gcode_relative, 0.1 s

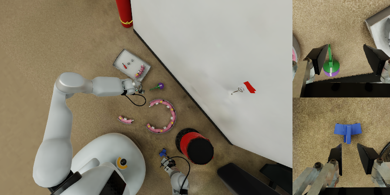R 236 -252 116, -3 15 -99, 99 15 -1, 30. L 467 305 87, 30 -8 -95, 32 95 2, 66. Camera 382 164 1267, 4 5 -100, 76 -65 0

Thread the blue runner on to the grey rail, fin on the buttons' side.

T1 G91 G1 X0.4 Y-1.3 Z0.3 A-1.0 B-0.2 C-0.1 S30.8
T2 G91 G1 X-0.3 Y-6.9 Z-0.3 A0.8 B0.6 C-0.4 S67.1
